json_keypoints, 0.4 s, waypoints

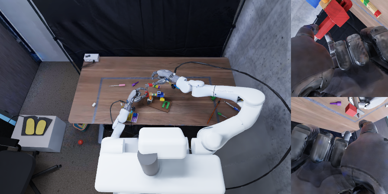R 519 5 319, -1 55 -83, -100 -8 -4, 29, tips -51 -146 239, -48 -182 239, -25 -147 137, -3 -149 133, 15 -155 126. L 522 58 159, 22 -96 -18, 97 23 -6, 17, tips -68 154 225, -69 180 226, -35 153 129, -16 156 127, 5 164 120. Camera -160 41 1321, 48 2 -88, -1 -100 -2
{"right": {"points": [520.2, -60.6, 418.7, 543.0, 7.4, 319.4, 494.1, 3.5, 317.6], "thumb": [-51.4, -145.8, 238.8], "index": [-48.2, -182.3, 238.6], "middle": [-24.6, -146.6, 136.6], "ring": [-3.2, -148.6, 133.4], "little": [15.0, -154.6, 125.9]}, "left": {"points": [495.8, 173.3, 180.9, 539.7, 62.5, 157.6, 503.8, 53.9, 160.0], "thumb": [-68.4, 153.5, 224.8], "index": [-69.5, 180.4, 226.2], "middle": [-34.5, 152.9, 128.6], "ring": [-15.7, 155.8, 126.7], "little": [5.2, 163.9, 119.7]}}

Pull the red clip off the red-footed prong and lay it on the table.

{"right": {"points": [529.7, -46.1, 354.3, 551.5, 27.3, 258.5, 501.0, 21.7, 256.2], "thumb": [-51.1, -146.2, 238.7], "index": [-47.9, -181.5, 238.4]}, "left": {"points": [495.1, 173.1, 178.6, 530.2, 60.3, 155.1, 510.8, 55.7, 156.6], "thumb": [-68.5, 153.3, 224.9], "ring": [-15.7, 155.6, 126.9]}}
